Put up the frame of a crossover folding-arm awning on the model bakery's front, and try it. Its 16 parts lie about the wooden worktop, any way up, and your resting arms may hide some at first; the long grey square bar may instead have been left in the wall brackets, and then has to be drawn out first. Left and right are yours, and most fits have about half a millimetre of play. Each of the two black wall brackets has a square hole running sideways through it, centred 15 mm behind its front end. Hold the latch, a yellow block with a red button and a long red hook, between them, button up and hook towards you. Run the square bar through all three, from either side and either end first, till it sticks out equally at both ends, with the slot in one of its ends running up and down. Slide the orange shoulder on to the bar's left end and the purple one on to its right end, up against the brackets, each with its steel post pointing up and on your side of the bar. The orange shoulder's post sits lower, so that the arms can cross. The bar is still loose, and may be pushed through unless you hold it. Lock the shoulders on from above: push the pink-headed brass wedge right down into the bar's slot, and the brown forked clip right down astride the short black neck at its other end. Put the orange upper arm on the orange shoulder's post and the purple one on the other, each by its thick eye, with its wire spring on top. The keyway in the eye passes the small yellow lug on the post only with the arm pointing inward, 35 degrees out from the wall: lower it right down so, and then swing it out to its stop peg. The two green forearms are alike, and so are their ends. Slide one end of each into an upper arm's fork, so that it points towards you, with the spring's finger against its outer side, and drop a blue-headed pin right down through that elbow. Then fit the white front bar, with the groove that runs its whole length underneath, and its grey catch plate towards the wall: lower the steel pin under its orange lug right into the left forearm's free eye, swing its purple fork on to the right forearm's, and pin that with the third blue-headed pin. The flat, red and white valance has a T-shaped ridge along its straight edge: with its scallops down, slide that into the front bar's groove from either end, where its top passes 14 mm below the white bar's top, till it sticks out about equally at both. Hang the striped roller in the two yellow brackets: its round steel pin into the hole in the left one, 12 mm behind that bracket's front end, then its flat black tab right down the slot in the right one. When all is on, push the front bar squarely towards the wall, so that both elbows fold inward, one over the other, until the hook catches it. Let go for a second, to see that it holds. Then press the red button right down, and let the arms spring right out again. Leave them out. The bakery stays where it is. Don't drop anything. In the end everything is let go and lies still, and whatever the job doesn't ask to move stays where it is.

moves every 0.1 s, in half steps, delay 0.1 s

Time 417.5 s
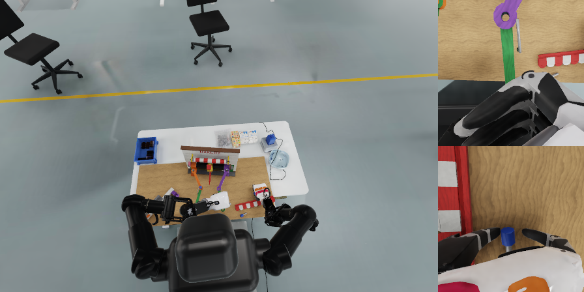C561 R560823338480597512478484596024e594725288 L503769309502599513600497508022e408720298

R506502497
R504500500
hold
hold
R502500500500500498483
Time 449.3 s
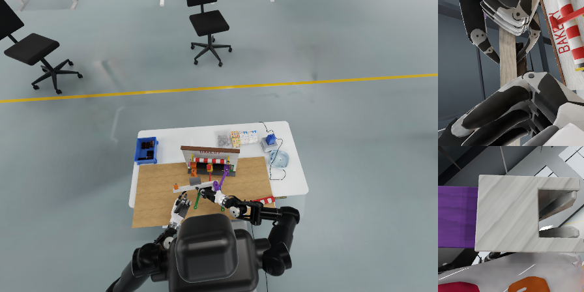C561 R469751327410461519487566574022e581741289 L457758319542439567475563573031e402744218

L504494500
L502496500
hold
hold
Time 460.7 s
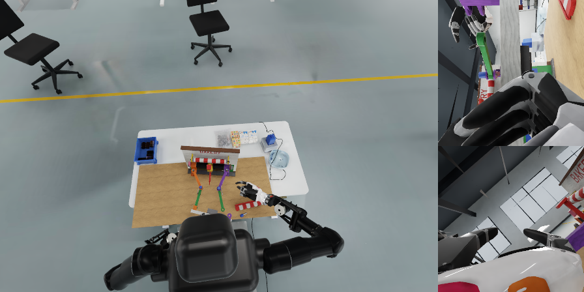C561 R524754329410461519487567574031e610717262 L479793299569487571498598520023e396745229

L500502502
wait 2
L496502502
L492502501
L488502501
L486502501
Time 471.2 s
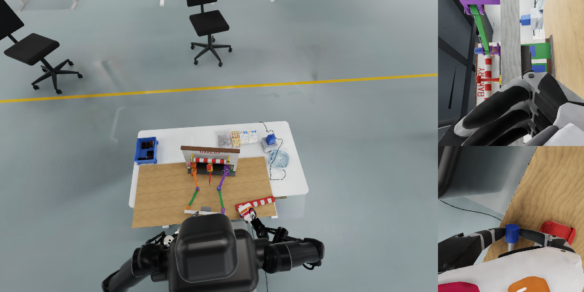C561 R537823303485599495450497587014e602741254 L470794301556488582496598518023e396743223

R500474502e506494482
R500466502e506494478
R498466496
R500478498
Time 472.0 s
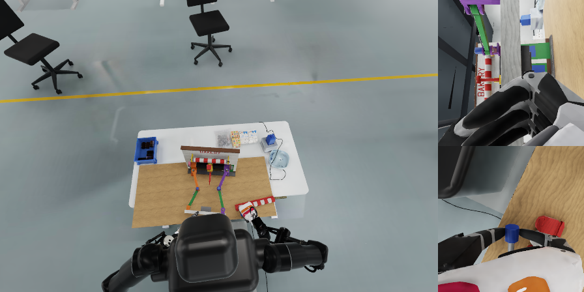C561 R537816303485599495450497587014e604738252 L470794301556488582496598518023e396743223

R496478500498498502490
R494458499495498506490
R484432503490496519490
R472418500483492529490e525450494
R466410503481490536490e522446498
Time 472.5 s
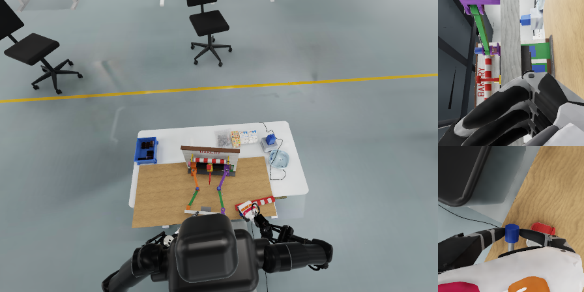C561 R534805302474596487449498586014e607732253 L470794301556488582496598518023e396743223

R462414497476490544490
R464418501476490544490
R464424503476490542490
R461428505476490544490
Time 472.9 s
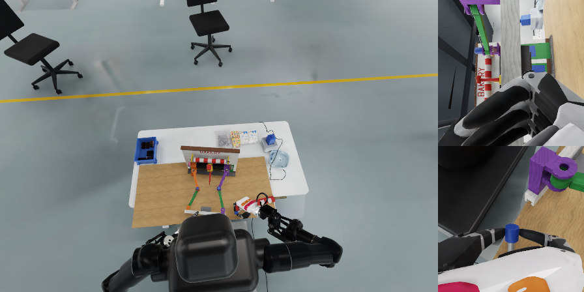C561 R525790301450581470444496583014e610724254 L470794301556488582496598518023e396743223

R460430502476490544490
R460436502476490544490
R456436502474490546490
R457446504476492544490
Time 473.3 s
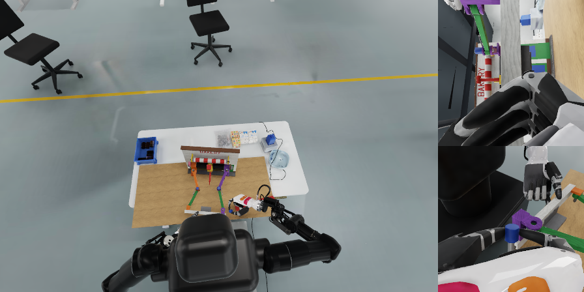C561 R515774300428548450439492579014e609725257 L470794301556488582496598518023e396743223

R460454502478492540490
R466474501481492534490
R472486504483492529490
R479506506488496519490
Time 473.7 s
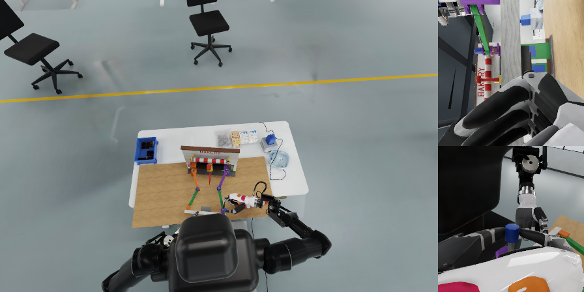C561 R508766300422519440437487577014e605733261 L470794301556488582496598518023e396743223

R487522507495498512490
R494516503
R496504502
hold
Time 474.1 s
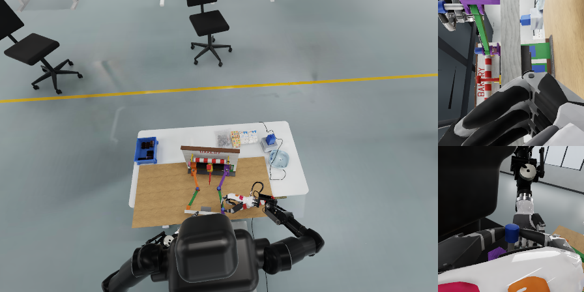C561 R506768301422511438437486577014e601739263 L470794301556488582496598518023e396743223

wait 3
L500500502
L502500502
L502498502
L502498504
L502498504
hold
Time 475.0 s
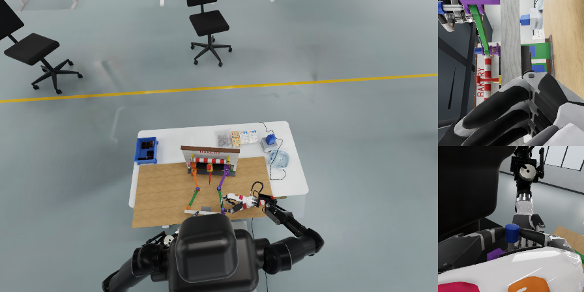C561 R505768301422511438437486576014e601739263 L470794301556488582496598517023e397743223

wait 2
R502504498
R504506498
R502506500
R502506500
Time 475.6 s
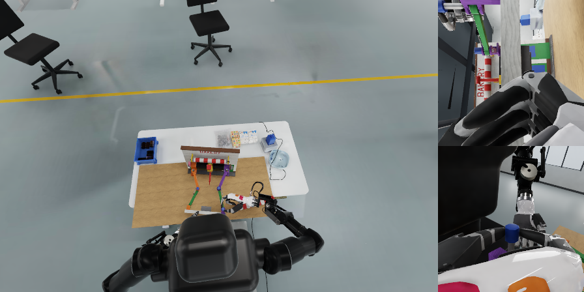C561 R506769301422511438437486576014e601739263 L470794301556488582496598517023e397743223

R500506500
R500508500
R500508500
R502506502
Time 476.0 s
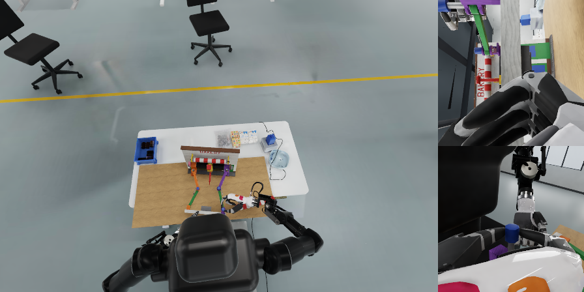C561 R506770301422511438437486576014e601739263 L470794301556488582496598517023e397743224

R500506500
R500508500
R500506500
Re497508492
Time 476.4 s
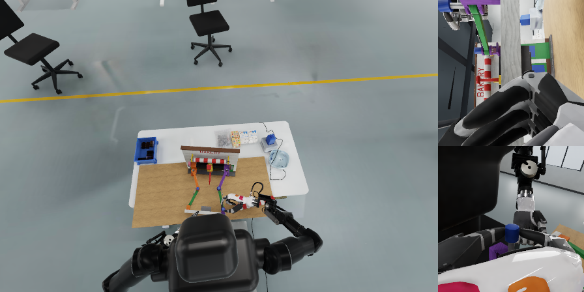C561 R506771301422511438437485576014e600740263 L470794301556488582496598517023e397743224

Re497508492
hold
hold
hold
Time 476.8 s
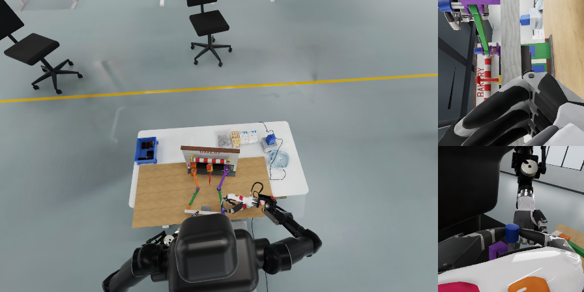C561 R506771301422511438437485576014e600741262 L470794301556488582496598517023e397743224

R500502500
R500504502
R500506502
R500506502
R500506502
R500504500
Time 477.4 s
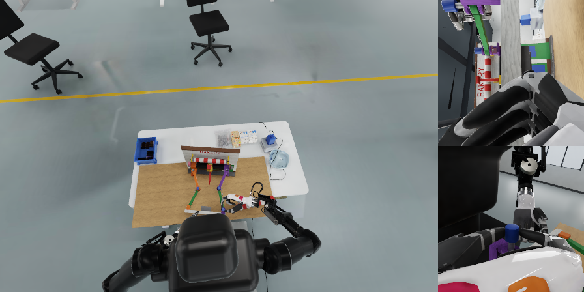C561 R506773301422511438437486577014e599742262 L470794301556488582496598517023e397743224

hold
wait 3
R500504502502500500490
R500508502
R500510502
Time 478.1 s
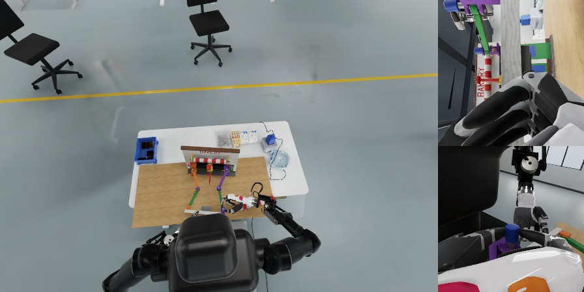C561 R506774301422511438437485576014e599742263 L470794302556488582496598517023e397743224

R500508502
R500508502
R500508502
R500508502
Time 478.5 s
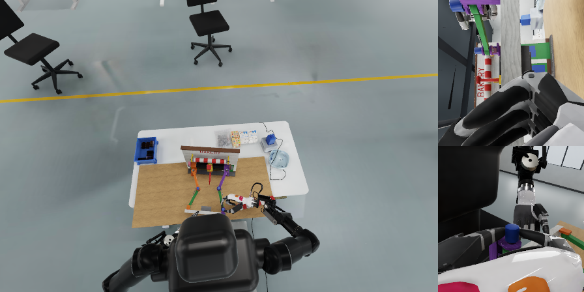C561 R506775302422511438437485576014e598743263 L470794302556488582496598517023e397743224

R500506502
R500504502
hold
hold
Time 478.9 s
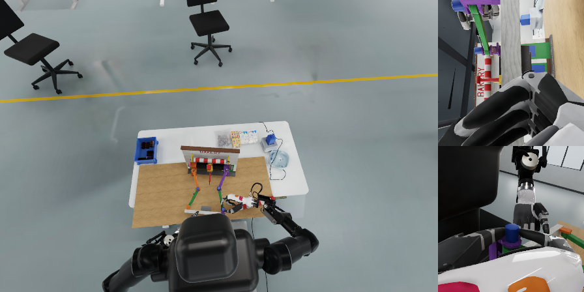C561 R506776302422511438437485576014e598744263 L470794302556488582496598517023e397743224

hold
L500504500
L500506500
L500506500500500500514
L500504500500500500507
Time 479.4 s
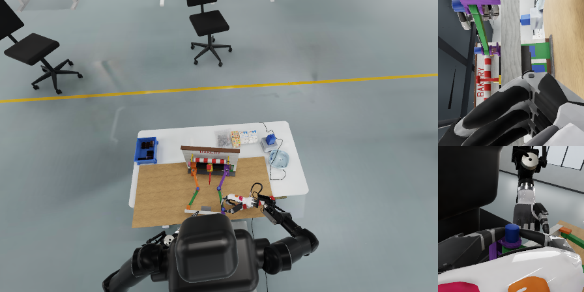C561 R506777302422511438437485576014e598744263 L470794302556487582496598518023e397743224

hold
hold
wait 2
L500502498500500502513
L500502498500500502513
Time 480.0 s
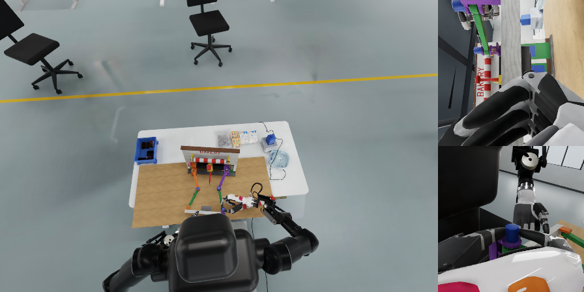C561 R506777302422511438437485576014e598744263 L470794302556487582496598518025e397743224

L498502500500500500508
hold
hold
hold
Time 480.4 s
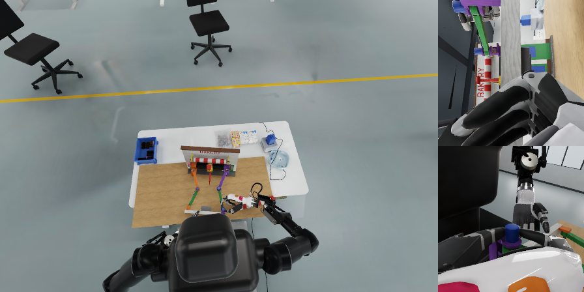C561 R506777302422511438437485576014e598744263 L471794302556487582497598518031e397744224

L498500500500500502511
L498500500500500502511
L500498500500500500507
hold
hold
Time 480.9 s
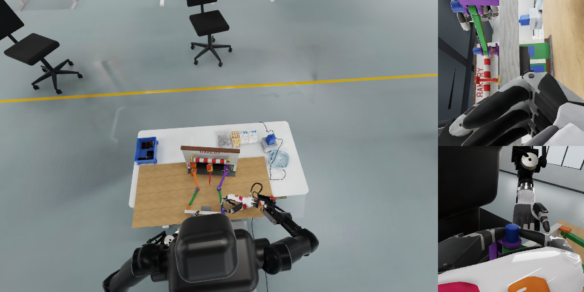C561 R506777302422511438437485576014e598744263 L470794302556488582496598518038e397743223

hold
L495502492
L489502485
L481506470
L473506460
L483508470
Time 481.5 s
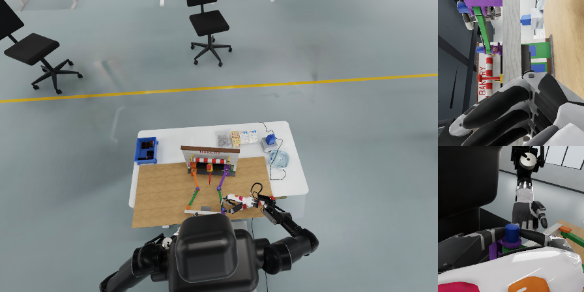C561 R506777302422511438437485576014e598744263 L468794298556487582497598518038e395741222

L493506487
hold
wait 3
R500500500500500500514 L491486491495502494506
R500500500500500500508 L481470484489502487506
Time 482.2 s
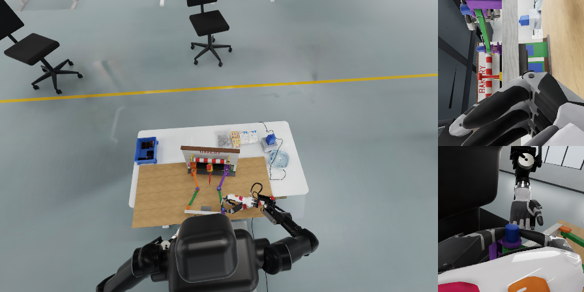C561 R506777302422511438437485576014e598744263 L466794295556488582497599517039e393737220

R500500500500500500512 L475460484478504478507
R500500500500500500509 L471458485470506471506
R500500500500500500510 L477454508469502465506
R500500500500500500508 L486456525467496463506
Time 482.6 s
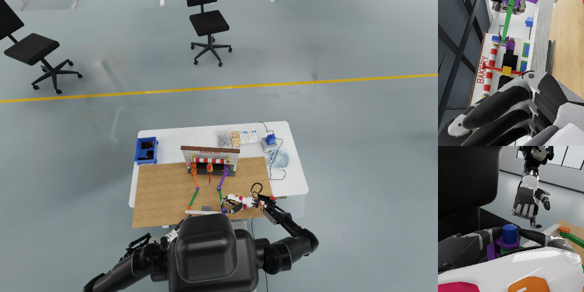C561 R506777302422511438437485576020e598743263 L461786294555491583517599500042e386729221

R506494503500500500506 L502452550473488460507
R509486507 L512452567476482458506
R517474516 L525448584484474456506
R524466520 L536444593492468457505
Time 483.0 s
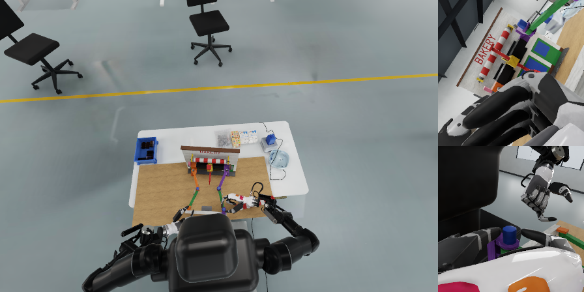C561 R507775303422511438437485576024e599742263 L461776305543494590547587484046e386731226

R536482523505504490508e515482489 L542444592500466458505
R546502522508510483508e520480480 L544442590505466460500e560576529
R560532521508516473511 L539446578507470466500e554560531
R572550522511520465509 L534448565510476473500
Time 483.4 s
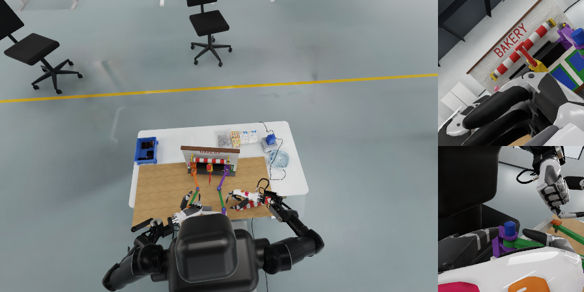C561 R515773308421520443440487579030e602738261 L468766322517486598571570498047e396745230

R580560523513522461511 L528460549508482479500
R582566521514522459509 L521468538505486484500
R581570519514524459512 L512482521505494492500
R579570519513524461510 L507492507
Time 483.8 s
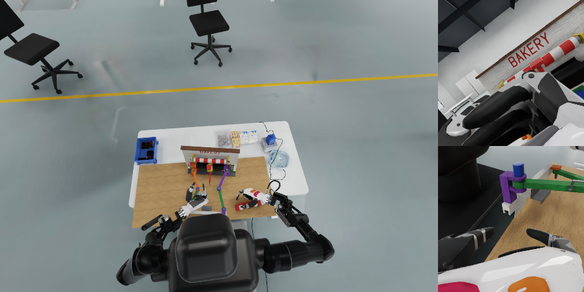C561 R532786314422548460451494587041e607731255 L473759331503480598579561510048e405753233

R577570517511524461510
R577570517511524461507
R569566514511520465505
R561564513511518467500
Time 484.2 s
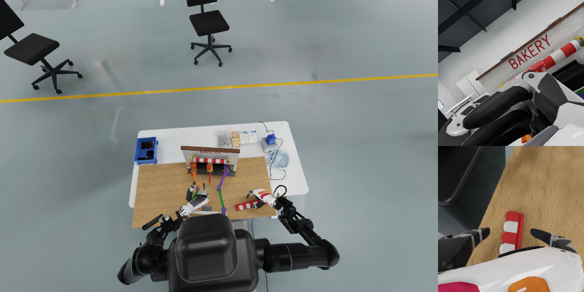C561 R548800319435573479466497594050e609728251 L473759332503480598579561511048e405753234

R547556510508516473500
R538550507506512480500
R526542504503508486500
R516536501501506492500
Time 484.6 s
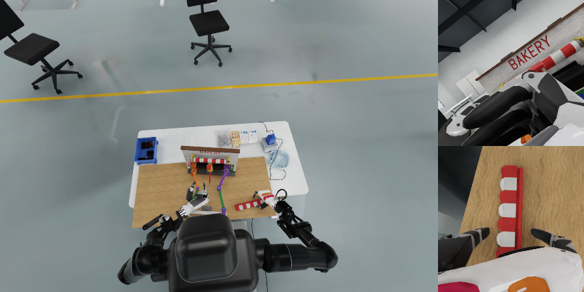C561 R558811322448585490475496597050e608731249 L473758332503479598579560511048e406753234

R504520500
R500506500
hold
hold
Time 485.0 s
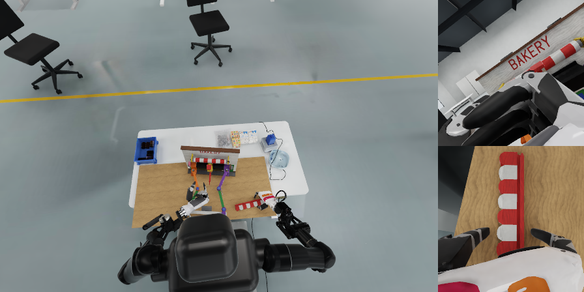C561 R559814322450586491477497597050e607733249 L473758332503479598579560511048e406753234

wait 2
R500514500
R500528500
R498534498
R498534500
R498526500
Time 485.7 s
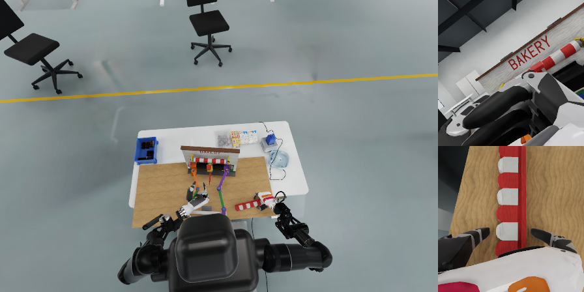C561 R560820322450586491477497597050e605736249 L473758332503479598579560511048e406753234

R498518500
R498510500502500500495
R498506500502500500495
R498504498500500500492
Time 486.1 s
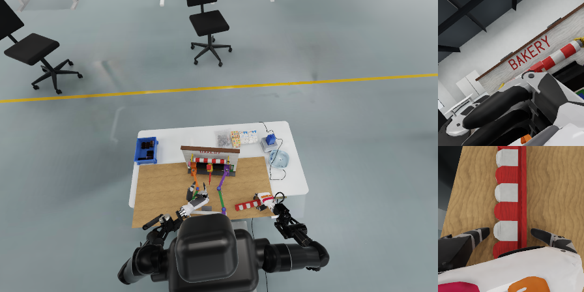C561 R560823322450586492477496597050e604739250 L473758332503479598579560511048e406753234

R498504498498500500493
R498504498500500500460
R500502498500500500460
R500502498500500500465
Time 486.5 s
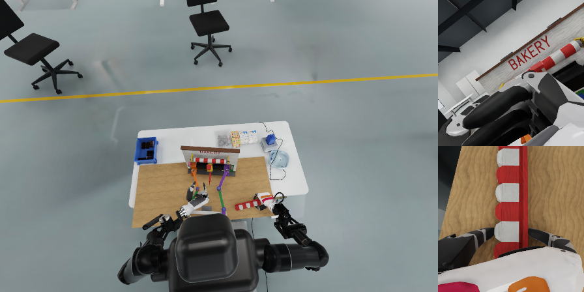C561 R559823322450586492477496597039e604739250 L473758332503479598579560511048e406753234

R500500498500500500465
R500500498500500500465
R500496498
R500490500
R500480500
R502472502
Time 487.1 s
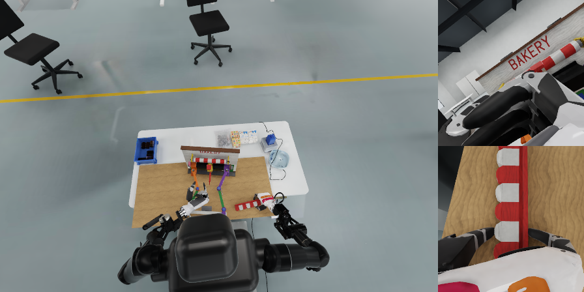C561 R559823322450586492477496597039e604738250 L473758332503479598579560511048e406753234

R502466502
R502464502
R502478500
R502492500
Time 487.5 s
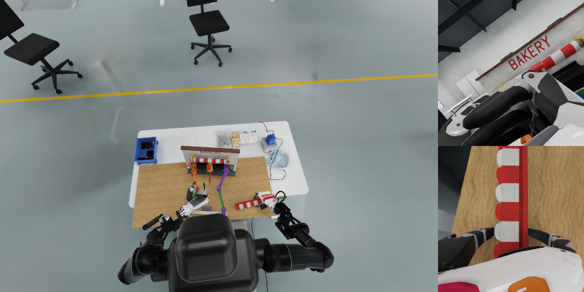C561 R559816322450586492477496597039e606734249 L473758332503479598579560511048e406753234

hold
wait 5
R498480502 L489492493
R496460504500498502490 L477482486
R485434513504490504490 L455490468
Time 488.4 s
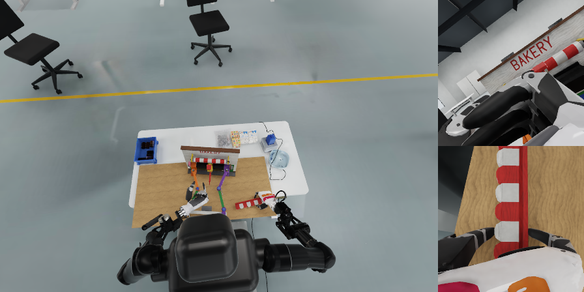C561 R559813322450586492477496597039e607732249 L472757331502479598579560511048e404752232

R474418518507484507490 L438502454
R459404529513476513490 L426516445
R449400532515470515490 L425520443
R441402533521468518490 L434522448494500503500
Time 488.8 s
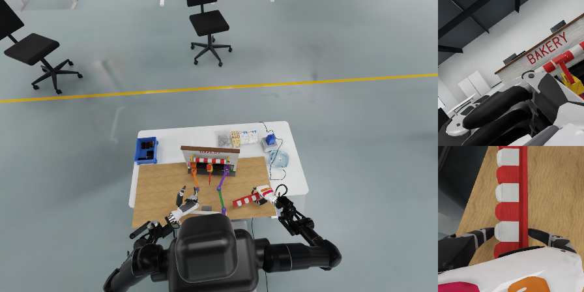C561 R552796326445582489465488593039e610726251 L459755323502477597580559512048e397743224

R435406532524466520490 L444522455494500503500
R429412532526464522490 L457516466
R421414531532464525490 L464516473
R413422529536466523490 L481510484
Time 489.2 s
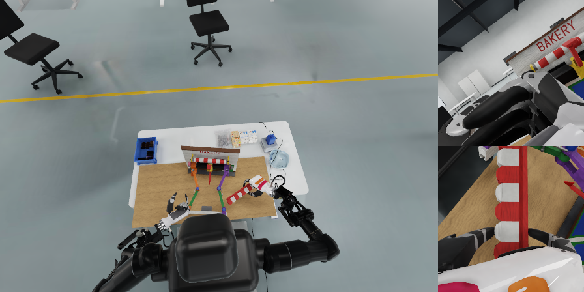C561 R538777332435575488446466577039e608727257 L449757316503479598579560511048e391733217

R410428524540468524490 L493508493
R404436522544472520490 L498502498
R400446519549478516490
R394456517551484509490
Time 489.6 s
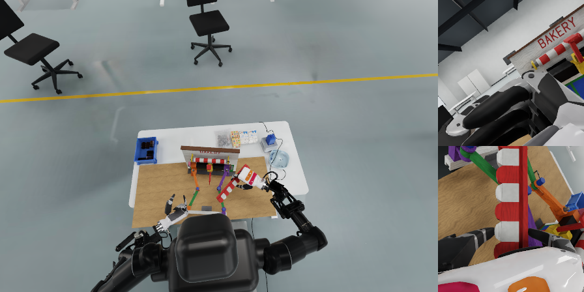C561 R520763338427569495439438549039e602735266 L448758315503479598579560511048e390731216

R394466517552490501490 Le489490509
R402476514549494492490 Le487490509
R411484512545500488490
R427490512537502485490
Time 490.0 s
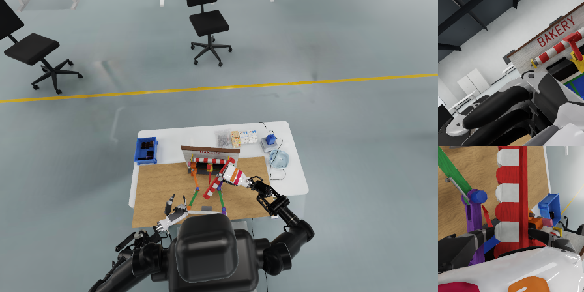C561 R500759342430569517434428521039e594742274 L447759315502480598579561510048e389730216

R439494511529502485490e478488544
R455498510523502486490e488476543
R467498509519500486490
R483498507509500493490
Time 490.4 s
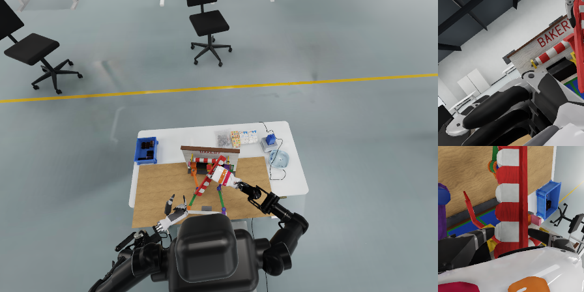C561 R490758345438572531427432509039e589742281 L447759315503480598579561510048e389730216

R490496499 Le493494507
Le493494507
hold
hold
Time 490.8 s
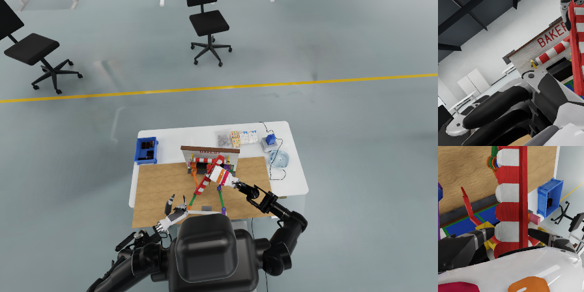C561 R488758346440572534425434507039e588741282 L447759315503480598579561510048e388729217

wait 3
L516494503498502500500
L529486509496504502500
L559492515492506505500
L580506521489508507500
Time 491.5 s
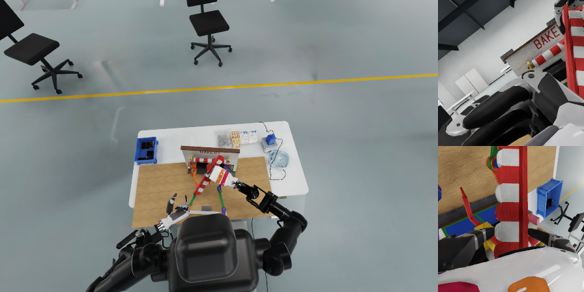C561 R488758345440572534425434507039e588741283 L452758316504484599578563507048e389731220

L590506530492508505500
L591508534491508507500
L581502535492508505500
L569498536494508501500
